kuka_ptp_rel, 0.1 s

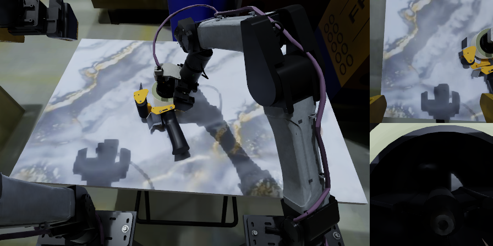R joints 28 132 102 -50 -19 -60, 397 41 27, -1 36 -93, 100 1 -1, 94. L joints 14 78 99 -83 7 10, 279 278 319, 47 0 -88, 3 -100 2, 89. Camera -76 4 565, 56 2 -83, 3 -100 -1

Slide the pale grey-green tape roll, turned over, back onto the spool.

R: PTP_REL {A1 -0.02, A2 0.20, A3 0.34, A4 -0.48, A5 -0.03, A6 0.00}
R: GRIP(89.3)
L: GRIP(90.3)
